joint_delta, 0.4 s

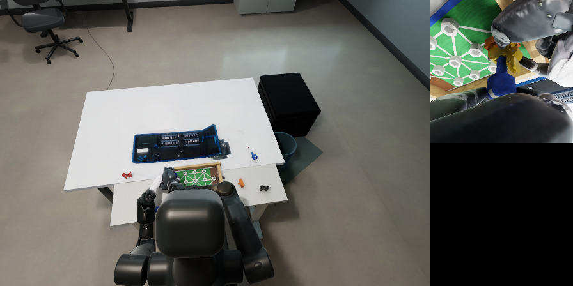R joints -73 4 83 17 -70 27 55, 481 138 107, 46 -24 -86, 45 89 -1, 31, tips -33 85 168, -36 139 179, -33 94 115, -52 94 112, -70 99 108. L joints -19 8 9 -2 40 19 -43, 478 148 47, 22 -83 -50, 97 25 1, 14, tips 4 93 163, 5 134 174, 14 99 111, 32 102 111, 50 107 111. Camera -87 -48 1237, 57 -3 -82, -3 -100 2

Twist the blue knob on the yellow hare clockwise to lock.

R504502497501500501501533t500498500i500505501 L500501503504493497497519t500500500i500502501l500500500
